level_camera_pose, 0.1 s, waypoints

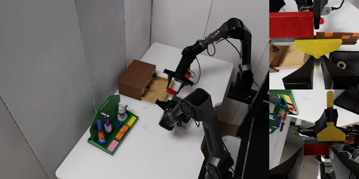R 191 864 854, -44 39 -81, 89 27 -36, 52. L 196 943 838, 24 38 89, 90 26 -35, 13. Camera 1046, 0 71 70, 100 0 0
R548716464456539419589527464052 L549736459524538589590526465013

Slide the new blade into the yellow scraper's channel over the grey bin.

R550717463457538418590526465041 L549736459523537590590526466001
